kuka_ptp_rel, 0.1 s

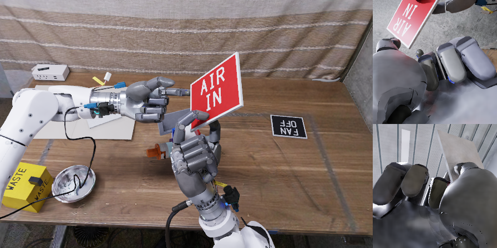R joints -67 -16 -24 -109 140 -59 34, 372 -51 463, 59 -36 72, 26 -76 -59, 3, tips -10 -160 228, -6 -166 227, 4 -138 136, 28 -137 128, 36 -151 114. L joints 20 38 25 -94 -70 55 -48, 469 4 437, -53 -62 57, 16 -74 -65, 35, tips -57 146 222, -54 189 223, -24 140 124, -1 144 121, 16 150 113. Camera 27 -1 824, 66 -2 -75, -1 -100 1

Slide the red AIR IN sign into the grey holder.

R: PTP_REL {A1 -0.07, A2 0.20, A3 -0.41, A4 -0.49, A5 0.57, A6 0.54, A7 -0.33}
R: GRIP(0.0)
L: PTP_REL {A1 -0.84, A2 -0.38, A3 0.61, A4 0.93, A5 0.29, A6 0.18, A7 -0.76}
L: GRIP(34.4)
